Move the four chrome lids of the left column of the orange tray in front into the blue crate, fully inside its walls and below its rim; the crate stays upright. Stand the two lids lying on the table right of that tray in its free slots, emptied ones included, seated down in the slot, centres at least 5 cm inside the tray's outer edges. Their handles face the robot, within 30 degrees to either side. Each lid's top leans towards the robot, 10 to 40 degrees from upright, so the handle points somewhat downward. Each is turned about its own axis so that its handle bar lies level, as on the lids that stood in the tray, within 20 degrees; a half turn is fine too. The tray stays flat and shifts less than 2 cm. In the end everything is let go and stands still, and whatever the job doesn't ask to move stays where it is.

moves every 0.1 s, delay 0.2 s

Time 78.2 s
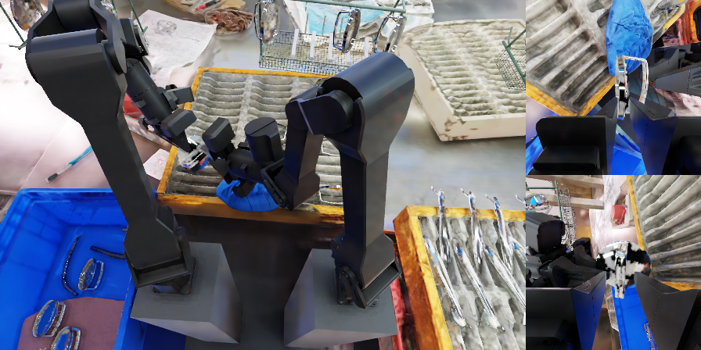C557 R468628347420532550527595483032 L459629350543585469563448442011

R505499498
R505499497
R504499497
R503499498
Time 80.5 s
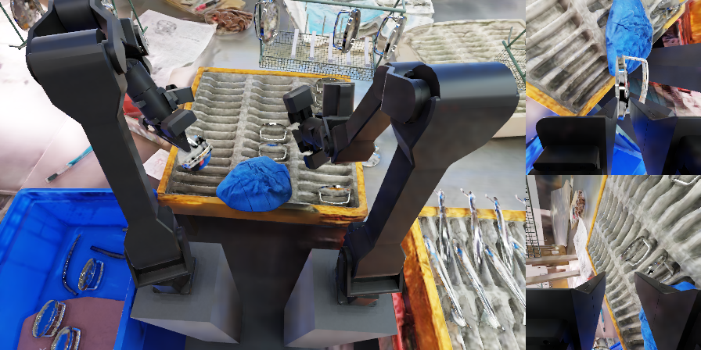C557 R527633376467558574533581452032 L459629350543585469563448442011

R590498491490520495500
R584496482490519496500
R576495475491518497500
R567494470491516498500
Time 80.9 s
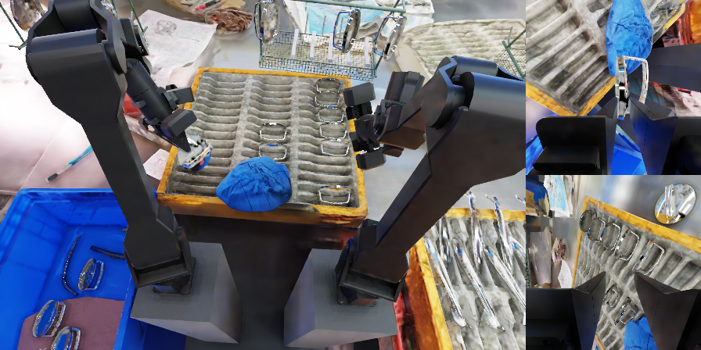C557 R562632372491570571522570433032 L459629350543585469563448442011

R556494469492514499500
R546494470493512500500
R534494474495510500500
R525495481496507500500
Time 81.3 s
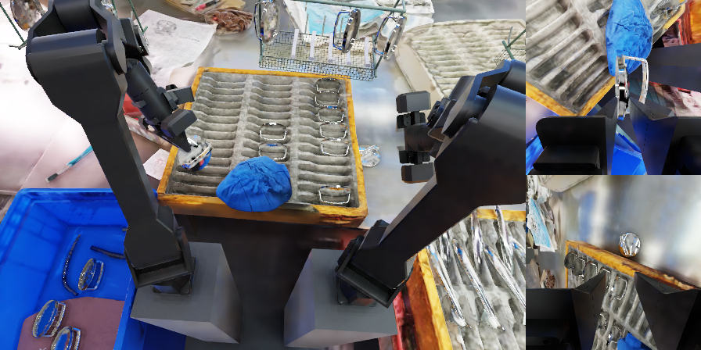C557 R585630358505578562508562422032 L459629350543585469563448442011

R514497489498504500500
R506498496
hold
hold
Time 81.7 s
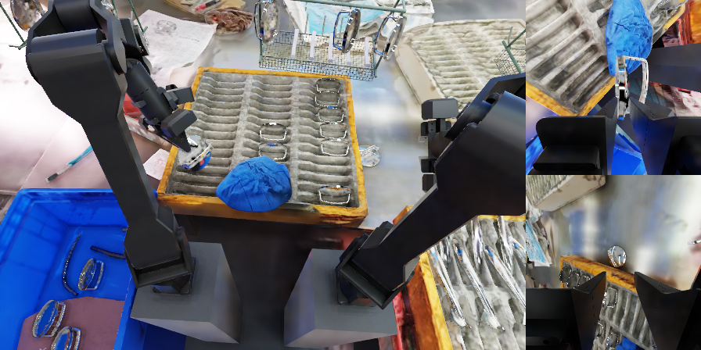C557 R591629353509580559502559419032 L459629350543585469563448442011

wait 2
L501502501501501500500
L500508506505506502500
L500515512510513505500
L499521518515520508500
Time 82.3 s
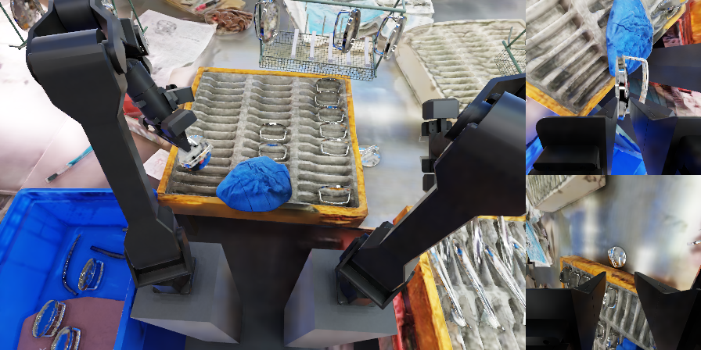C557 R591629353509580559502559419032 L460630351541586470561450439011

L500524524518524510500
L501524530521527511500
L503522533521528512500
L505518535521528513500
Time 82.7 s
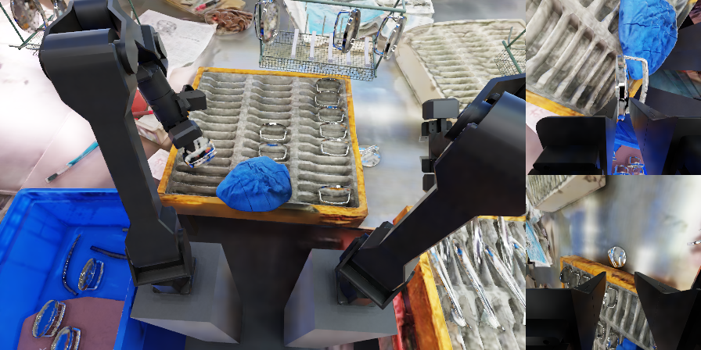C557 R591629353509580559502559419032 L460639359524596483542474413011

L507514535521526513500
L508510531518524512500
L508506527515520510500
L507502522512515508500
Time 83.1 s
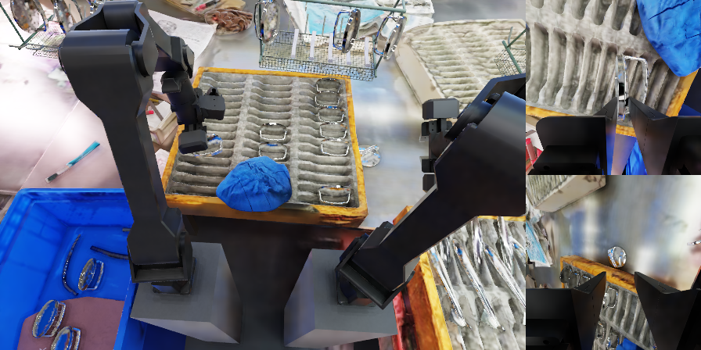C557 R591629353509580559502559419032 L463646373507600506508505400011

L504503511507509505500
L501501504503503503500
hold
hold
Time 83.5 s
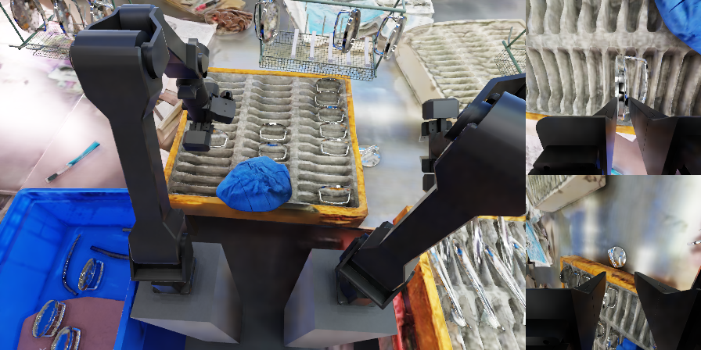C557 R591629353509580559502559419032 L465647378501599517493517402011

hold
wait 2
L500505501
L500509501
L500509501
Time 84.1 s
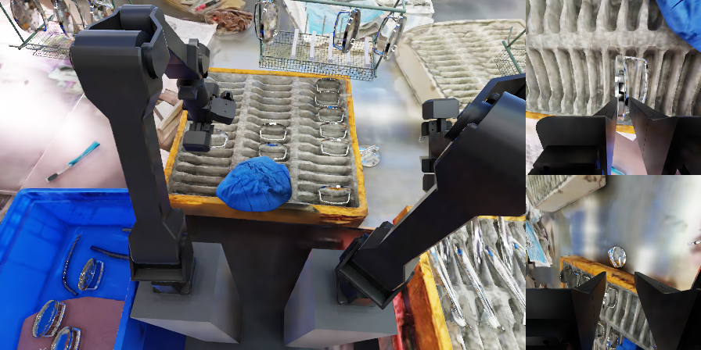C557 R591629353509580559502559419032 L465647378501599517493517402011

L500509501
L500508502
L500509501
L500507501
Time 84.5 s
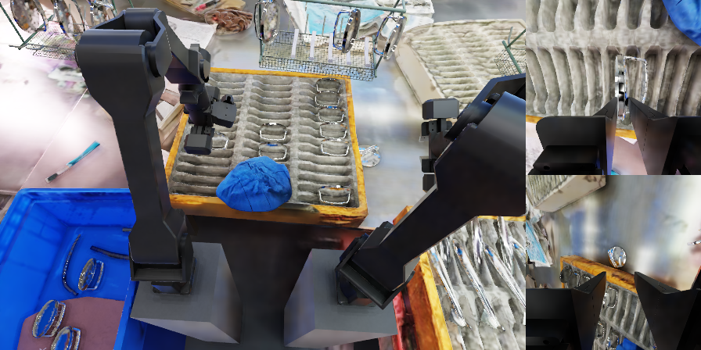C557 R591629353509580559502559419032 L465651379501599517493517402011

L500506501
L499506501
L500506501501501500500
L500505501
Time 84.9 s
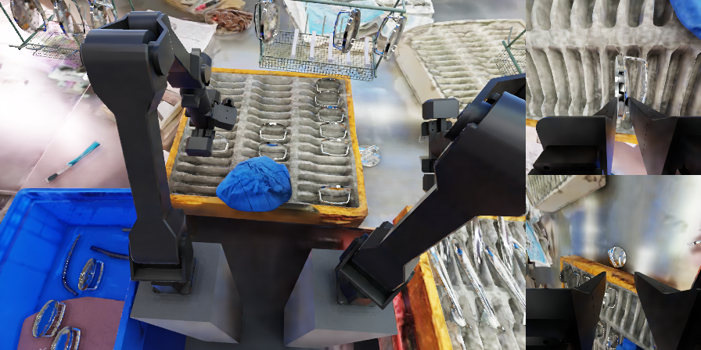C557 R591629353509580559502559419032 L465654379501599517493517402011

L501505501
L500505501
L499504501
L500504500
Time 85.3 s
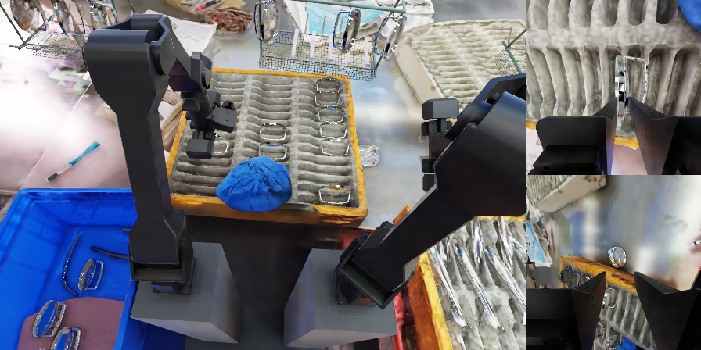C557 R591629353509580559502559419032 L465655379501598518493518402011

L500504501501500499500
L501505500
L500506500
L500506500
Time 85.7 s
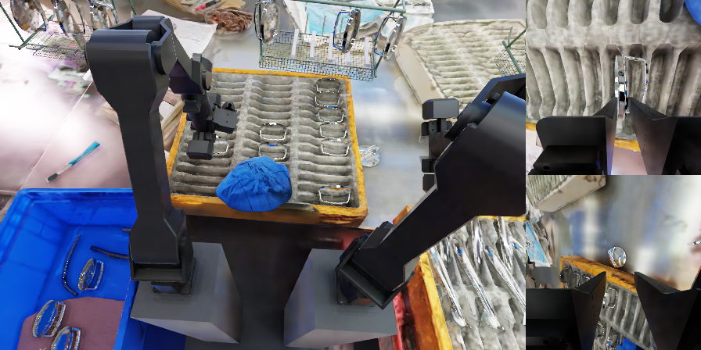C557 R591629353509580559502559419032 L465657380502598519493519402011

L500505501501500500500
L500505501
L500505499
L500504499
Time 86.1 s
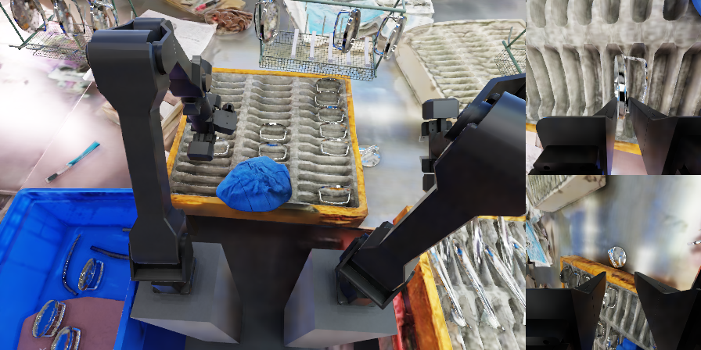C557 R591629353509580559502559419032 L465658380502598520493520402011

L500504498
L500504498
L500503500
L500503499
L500503499
L501504499
L500504499
L500503499
L500504498
L500504499
L500504498
L500503499
L500504498
L501504499
L500504498
L500502499
L500501500
L500501500499500500528
L500501501500500500528
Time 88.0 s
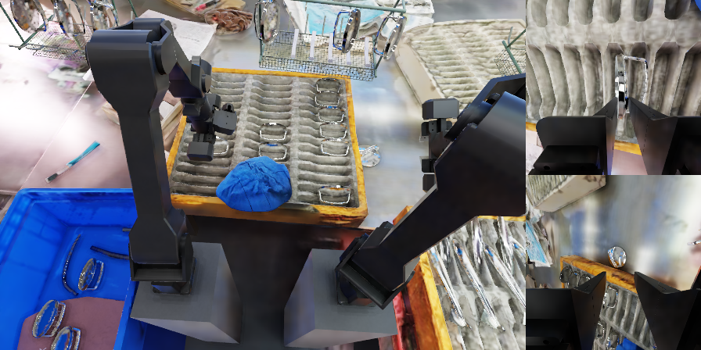C557 R591629353509580559502559419032 L465658380502598520493520402011

L500502500500500500519
hold
hold
hold
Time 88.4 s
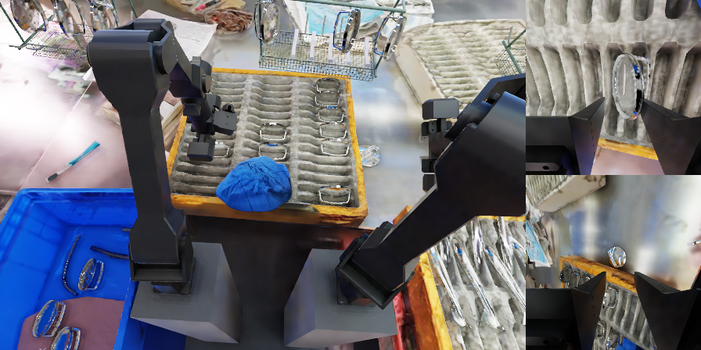C557 R591629353509580559502559419032 L465658380502598520493520402039

L500494498
L500489497
L500486497
L500485497
L501485496
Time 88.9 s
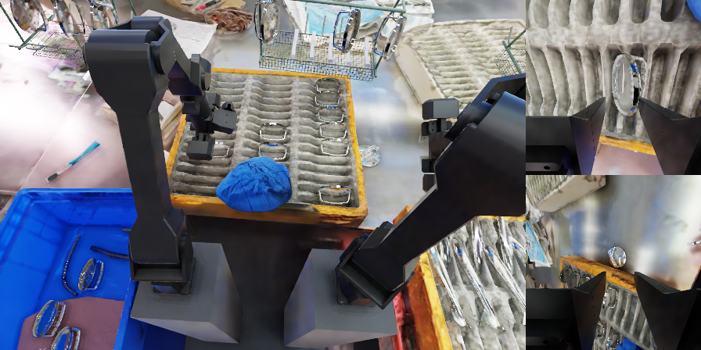C557 R591629353509580559502559419032 L465655380502598520493520402039

L500485497
L499486497
L500486497
L500485497
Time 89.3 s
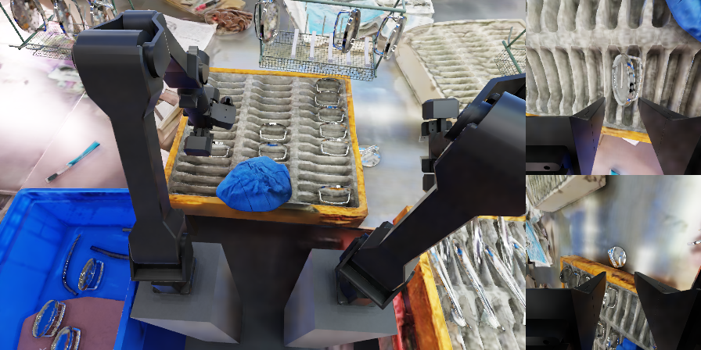C557 R591629353509580559502559419032 L465650378502598520493520402039

L500485497
L500491499
L500496500
hold
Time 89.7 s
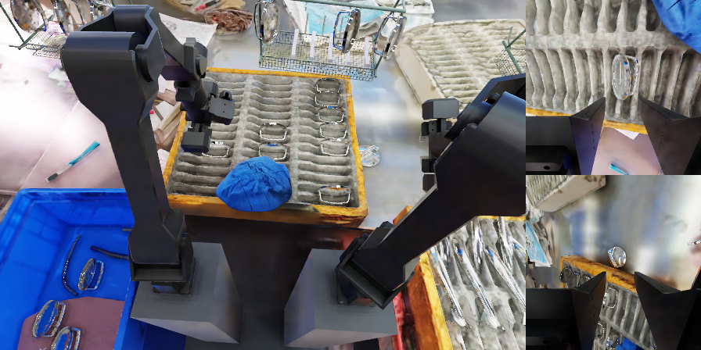C557 R591629353509580559502559419032 L465645377502598520493520402039

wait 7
R500500501499499500500
R501501506498497501500
R503504513496495501500
R505507520495493500500
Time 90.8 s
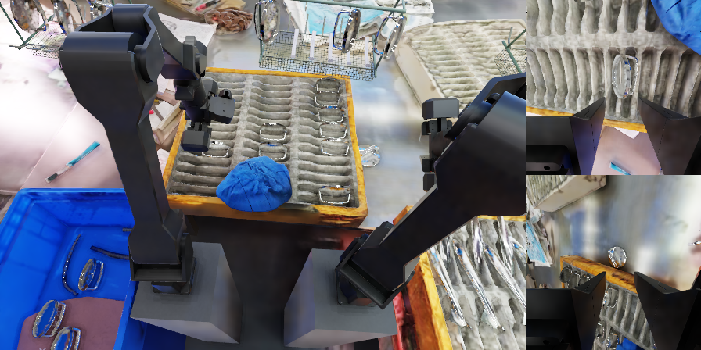C557 R591629353508581558503558419032 L465644377502598520493520402039

R505510525494490500500
R504514529493488501500
R504518532492486502500
R501524534491485502500
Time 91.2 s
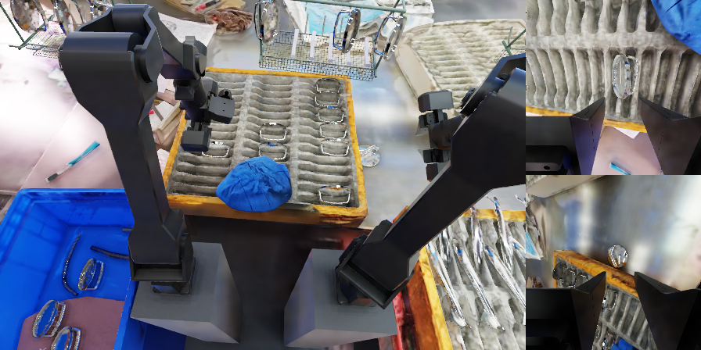C557 R593633362500585552513552415032 L465644377502598520493520402039

R499528534491484501500
R497532533491484502500
R495535530491484502500
R492536527492484502500
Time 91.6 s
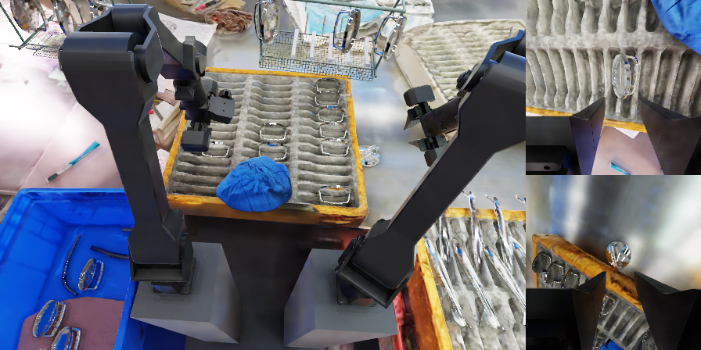C557 R594644375486591540530542414032 L465644377502598520493520402039

R489536522492485502500
R488535519493486502500
R488532514494488502500
R490527510495490502500
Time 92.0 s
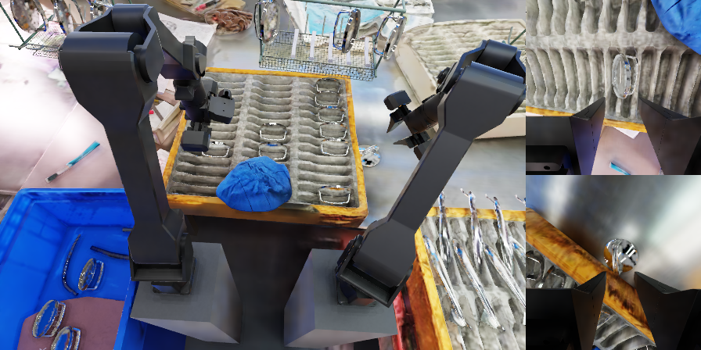C557 R590659384475593526546535418032 L465644377502598520493520402039

R493520506496493502500
R495512504498496501500
R498505501
hold
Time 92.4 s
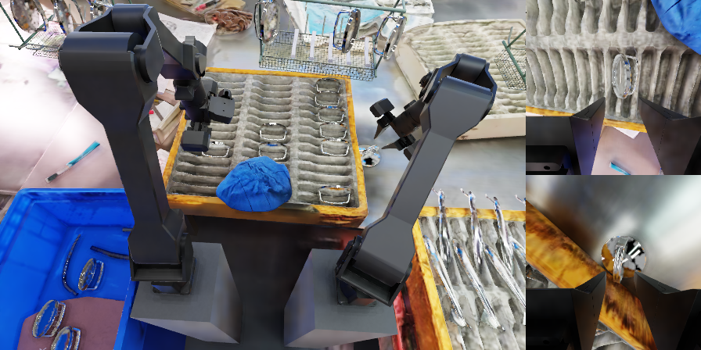C557 R587667387470594518554532422032 L465644377502598520493520402039

hold
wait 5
R499505501500502500500
R499509502500503500500
R498511504500504500500
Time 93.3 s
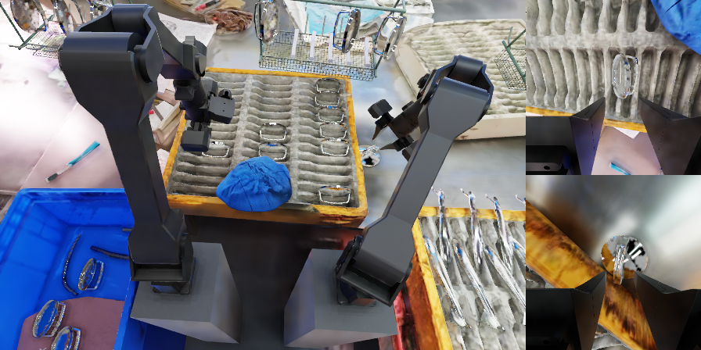C557 R587668387471594518554532422032 L465644377502598520493520402039

R498512503499505500500
R498512504500505500500
R498511504500505500500
R497511503500504500500
